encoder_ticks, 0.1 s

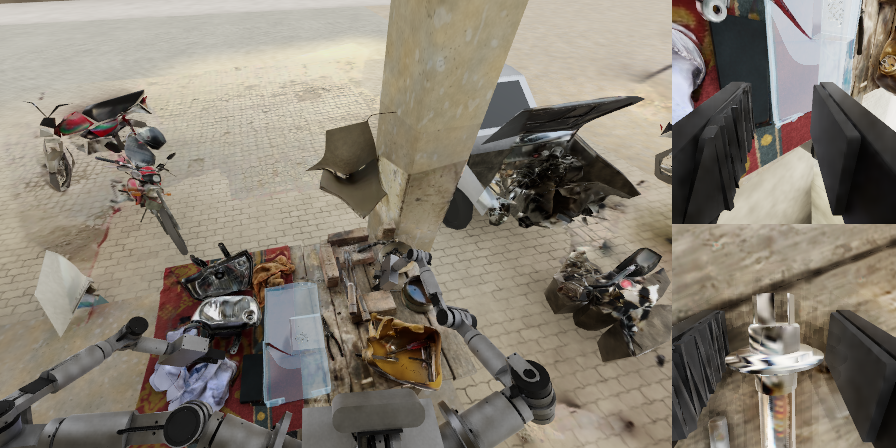R joints 161 -88 -44 -22 -2 77 -79, 617 -167 14, 15 38 -91, 97 -25 5, 51. L joints 164 23 -131 -112 -139 49 11, 255 468 187, 7 -64 -77, 6 -76 64, 30. Camera -122 73 1206, 70 -4 -72, -7 -100 -1
3879,1051,1544,1803,2026,2929,1153,51,3917,2306,562,777,466,2610,2174,30

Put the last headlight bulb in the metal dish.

3879,1051,1544,1803,2026,2929,1153,47,3917,2306,562,777,466,2610,2174,29
